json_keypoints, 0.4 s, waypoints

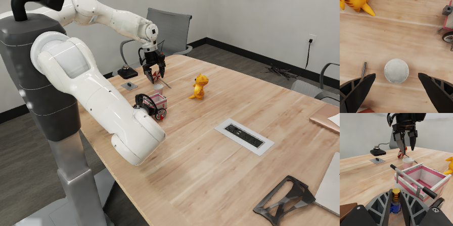R 342 -62 82, 65 69 -32, 73 -68 1, 12. L 559 88 96, 3 -24 -97, -99 -13 0, 75. Camera -241 -856 752, 56 59 -58, 72 -69 0
{"right": {"points": [264.3, -144.4, 120.5, 330.8, -50.7, 82.3, 353.9, -72.4, 82.6]}, "left": {"points": [555.3, 117.5, 212.3, 511.7, 82.0, 96.1, 605.9, 94.7, 95.8]}}

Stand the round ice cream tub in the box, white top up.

{"right": {"points": [264.1, -144.3, 120.6, 334.8, -54.5, 82.5, 349.4, -68.2, 82.7]}, "left": {"points": [556.6, 115.8, 167.7, 513.8, 80.3, 51.5, 606.8, 91.4, 51.6]}}
